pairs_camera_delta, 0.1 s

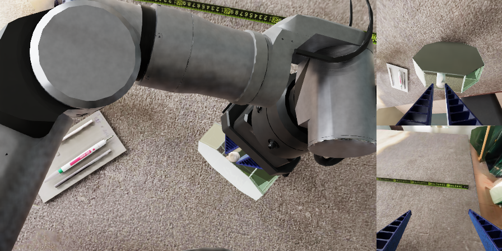R 306 -45 690, 7 -63 77, 100 7 -3, 103. L 74 45 727, -25 26 93, 74 67 1, 22. Camera 860, 0 -27 -96

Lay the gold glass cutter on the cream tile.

L: position x=-1 y=-2 z=-3 rotation rx=+0.4 ry=-0.3 rz=+0.0 grip=-1
